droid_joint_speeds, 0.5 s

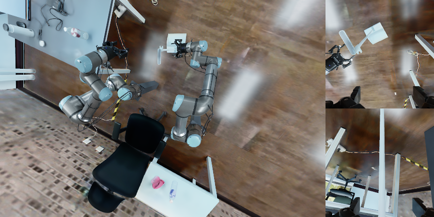R joints 112 -35 75 -116 -30 -116, 532 232 705, -43 76 -49, -81 -56 -16, 88. L joints 72 -125 111 -104 -81 -17, 383 427 1125, 49 0 -87, -1 100 0, 87. Camera 493 -72 1954, -36 7 -93, 49 -83 -25

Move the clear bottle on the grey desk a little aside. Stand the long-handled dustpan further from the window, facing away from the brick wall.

[0.00, 0.00, 0.00, 0.00, 0.00, 0.00, 0.00, 0.49, 0.29, -0.15, -0.12, -0.01, 0.02, 0.00]
